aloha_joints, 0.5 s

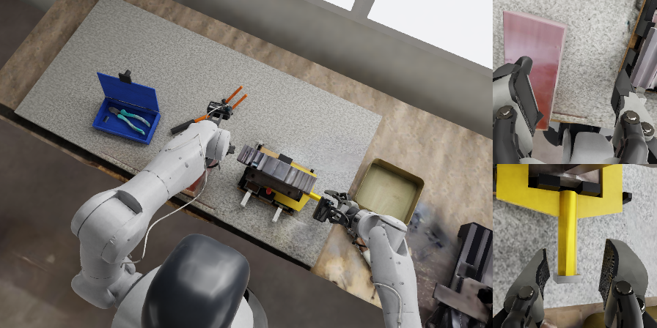R joints -152 28 153 -92 -42 -49 -1, 489 -190 73, 25 71 -66, 93 1 37, 45. L joints 102 96 -99 -97 -104 18 -42, 470 176 159, 28 9 -96, 22 -98 -2, 63. Camera 156 -79 1262, 26 14 -96, 46 -89 0
[1.784, 1.678, -1.728, -1.695, -1.817, 0.314, -0.731, 0.52, -2.656, 0.495, 2.663, -1.601, -0.736, -0.850, -0.017, 0.38]

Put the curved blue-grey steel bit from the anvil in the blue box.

[1.858, 1.740, -1.914, -1.486, -1.710, 0.249, -0.886, 0.53, -2.656, 0.495, 2.663, -1.601, -0.736, -0.850, -0.017, 0.37]
